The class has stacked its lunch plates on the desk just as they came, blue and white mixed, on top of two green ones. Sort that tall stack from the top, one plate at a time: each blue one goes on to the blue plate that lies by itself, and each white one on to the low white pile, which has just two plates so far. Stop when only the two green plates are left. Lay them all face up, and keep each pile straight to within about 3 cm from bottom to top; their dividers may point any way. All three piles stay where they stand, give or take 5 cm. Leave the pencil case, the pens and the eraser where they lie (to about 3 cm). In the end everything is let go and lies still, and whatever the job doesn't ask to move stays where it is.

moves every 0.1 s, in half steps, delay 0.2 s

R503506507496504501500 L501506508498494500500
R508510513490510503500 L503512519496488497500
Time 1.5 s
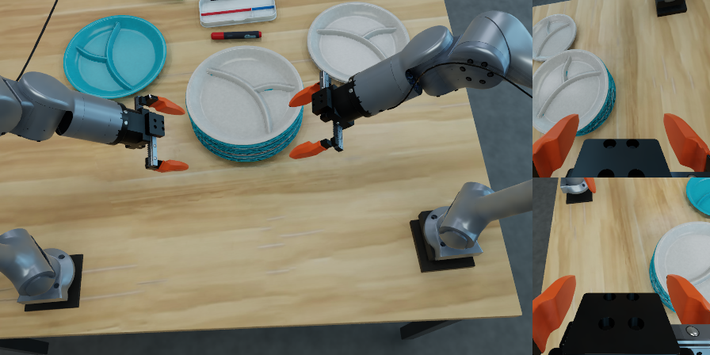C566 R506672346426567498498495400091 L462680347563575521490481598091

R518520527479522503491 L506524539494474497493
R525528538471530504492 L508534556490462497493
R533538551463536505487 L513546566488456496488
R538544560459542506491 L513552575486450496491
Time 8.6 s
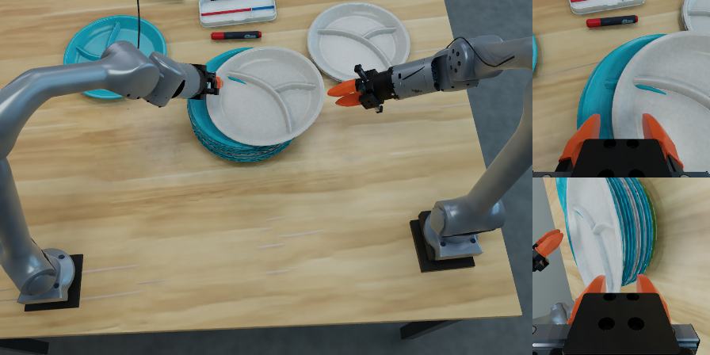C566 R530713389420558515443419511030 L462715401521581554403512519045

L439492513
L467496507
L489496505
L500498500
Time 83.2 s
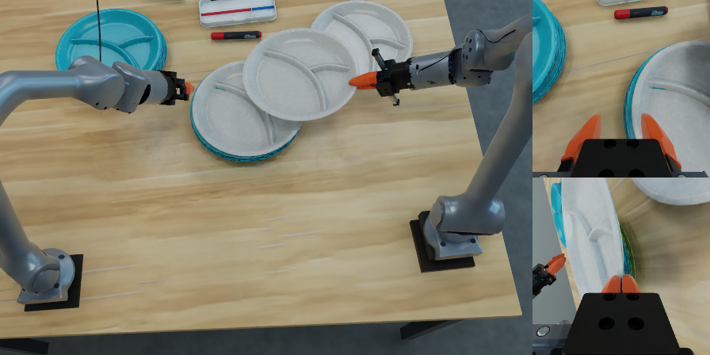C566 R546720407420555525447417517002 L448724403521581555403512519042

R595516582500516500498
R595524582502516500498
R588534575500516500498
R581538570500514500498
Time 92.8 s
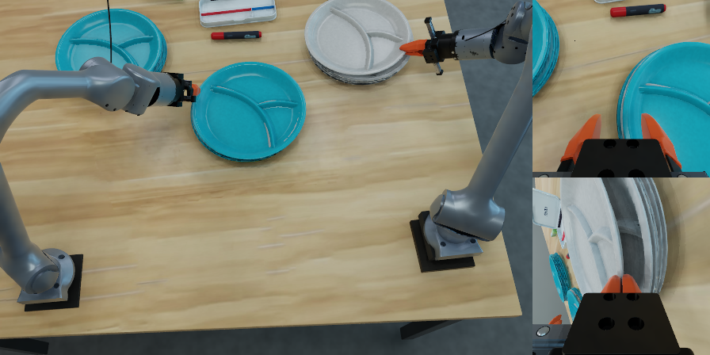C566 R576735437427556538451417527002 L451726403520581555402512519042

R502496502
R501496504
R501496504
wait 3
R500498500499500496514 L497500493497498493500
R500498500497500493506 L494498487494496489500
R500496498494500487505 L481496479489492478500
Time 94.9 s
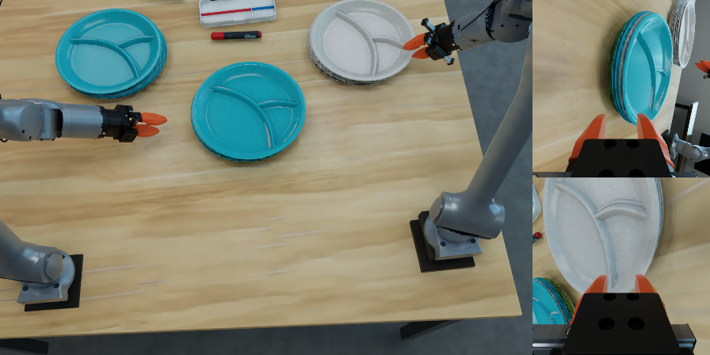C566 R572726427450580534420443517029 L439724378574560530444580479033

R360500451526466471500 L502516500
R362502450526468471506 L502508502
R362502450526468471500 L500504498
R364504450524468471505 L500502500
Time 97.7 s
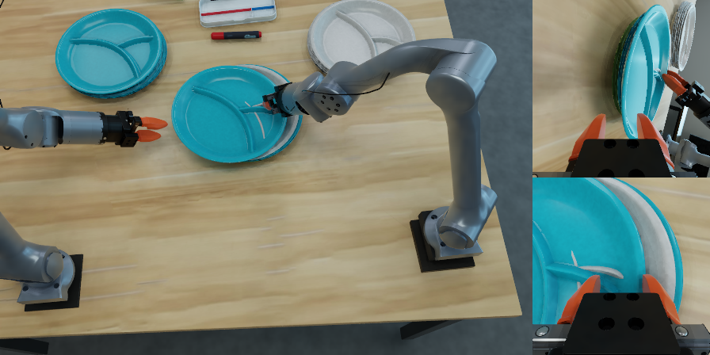C566 R498736402468581549409487462042 L439727378576558530447581476033

R506476501
R521466511
R536466517
R561474527
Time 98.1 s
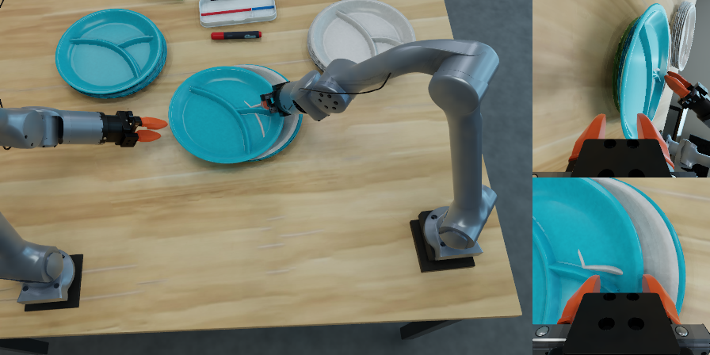C566 R499733402468581549409487461042 L439727378576558530447581476033

R580484534
R578490534
R566494530
R538498516
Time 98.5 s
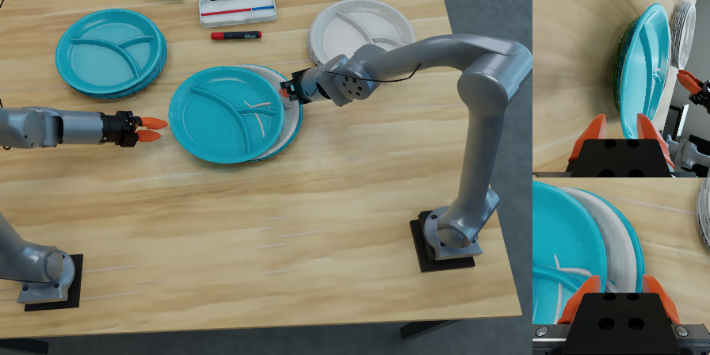C566 R512728407468581549409487461042 L439727378576558530447581476033

R515500506
hold
hold
L509506507504502503500
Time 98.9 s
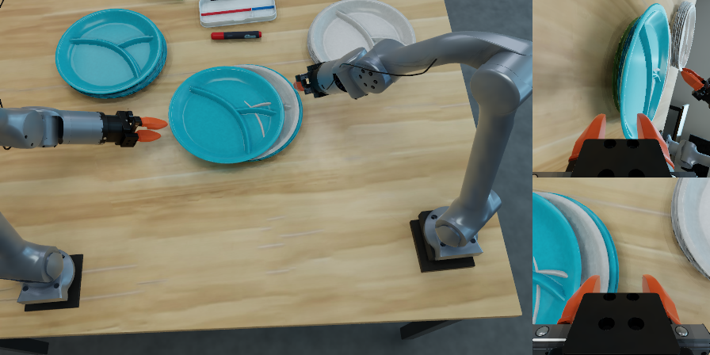C566 R517728409468581549409487462042 L439727378576558530447581476033

L518512515507502505500
L527520512504502503491
L529522508500502500491
L523520505500500500483
L518516505500500500487
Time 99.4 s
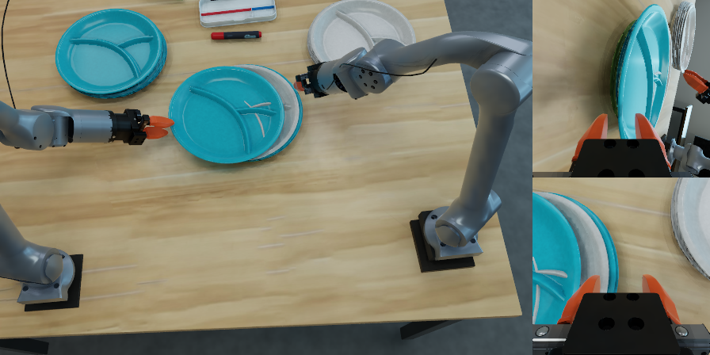C566 R517728409468581549409487462042 L444730381575558532445581479025

L510510501498500500481
L504504501498500500487
hold
hold
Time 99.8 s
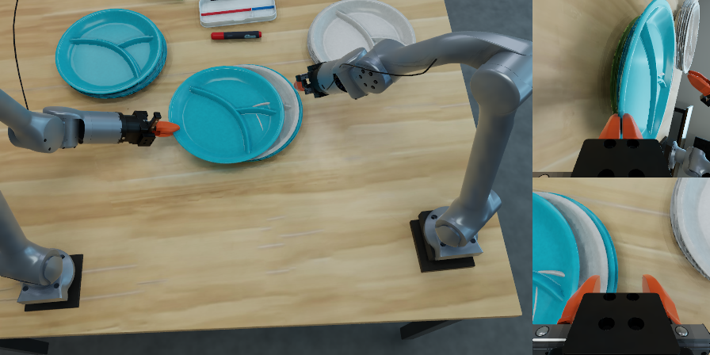C566 R517728409468581549408487462042 L446732381575558532446581478002

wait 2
L500496500
L498492500
L490480499503500496498
L486472500503498494498
L466470511503496494498
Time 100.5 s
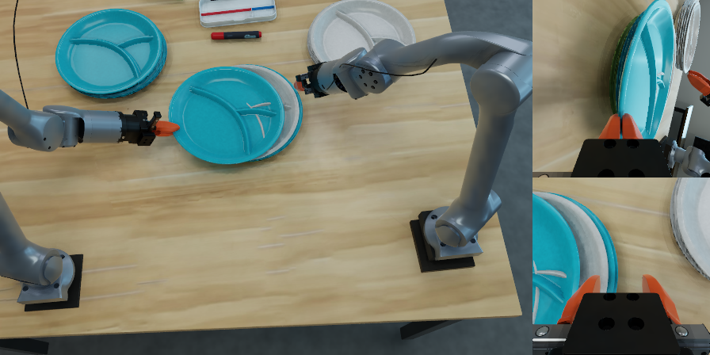C566 R517728409468581549408487462042 L446731381575558531446582479002

L448468521503496494498
L425476544503492496498
L409484558502488498498
L397492568502486498498
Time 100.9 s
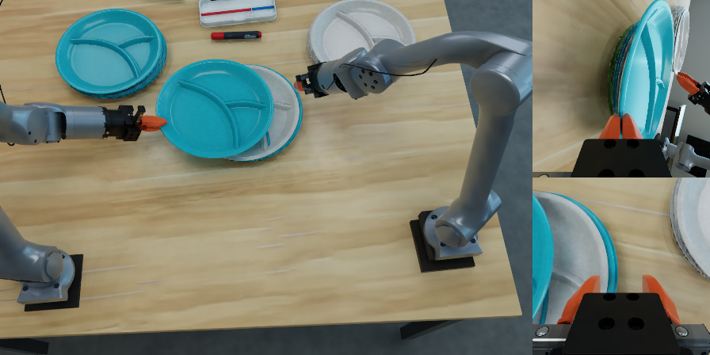C566 R517728409468581549408487462042 L437726384577555533449583478002

L395496570502488500498
L393498571500486500498
L393496569500486500498
L391498569502488500498
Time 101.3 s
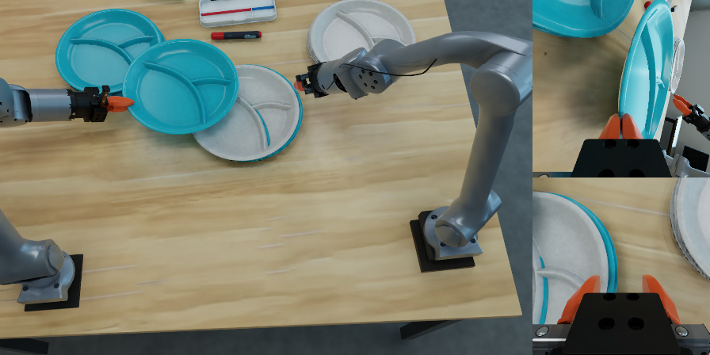C566 R517728409468581549408487462042 L416725397574555539451583474002

L393498569502488500498
L393500567500488500498
L391498567500488500498
L398502564500488500498
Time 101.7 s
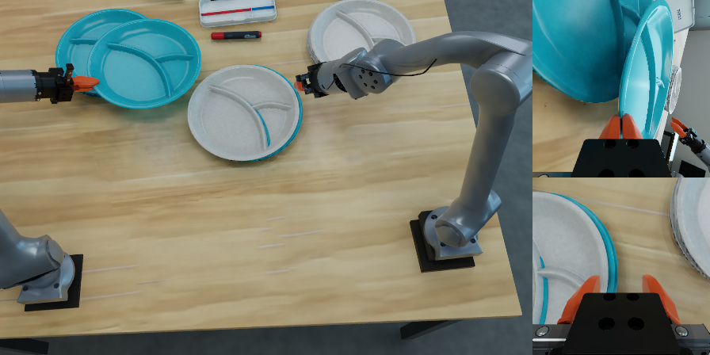C566 R517728409468581549408487462042 L395725411570556544453583470002

L409506559502490500498
L433516545502492500498
L453524532502494500498
L481526519
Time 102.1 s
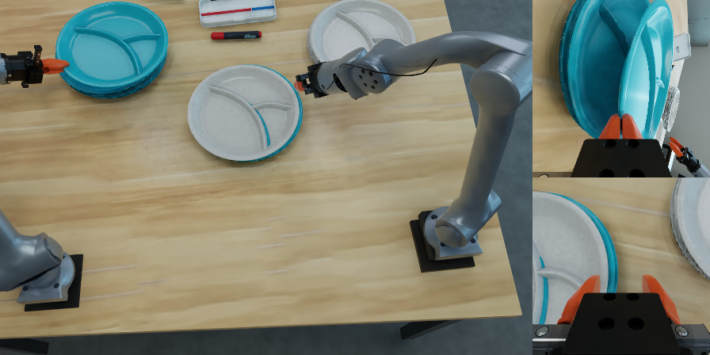C566 R517728409468581549408487462042 L377727422567556549455583467002

L498524514
L509516509
L511510508
L507504507
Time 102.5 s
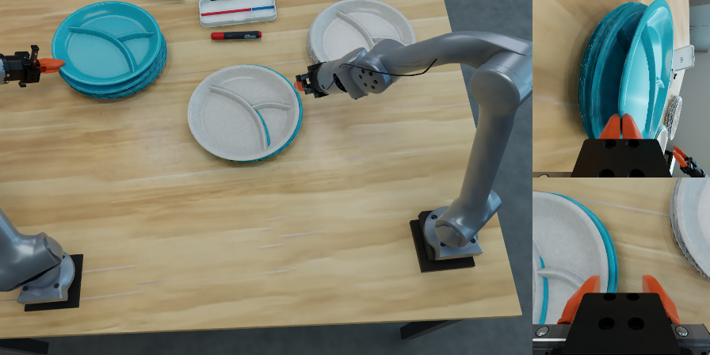C566 R517728409468581549408487462042 L375732425566555550455583467002

L505500505
L503498505
hold
hold
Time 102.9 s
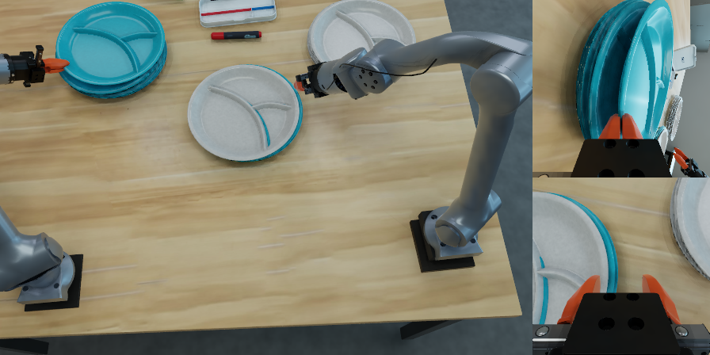C566 R517728409468581549408487462042 L376733426567555550456583467002

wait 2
R505498495495502503500 L500498500497500504514
R508498489493504509500 L500498498495500507506
R515496480485506518500 L498494498490500515506
R520496471476508527500 L494492497485500520500
